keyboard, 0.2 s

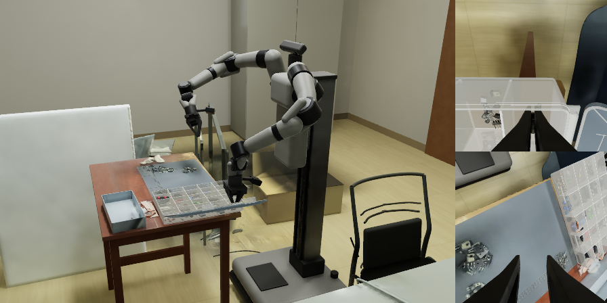R -140 623 1947, 28 82 -49, -7 -49 -87, 24. L 29 800 1572, 0 100 0, 36 0 -93, 3. Camera 823, 0 34 94, 100 0 0

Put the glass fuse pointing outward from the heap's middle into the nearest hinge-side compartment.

L> l1 z13
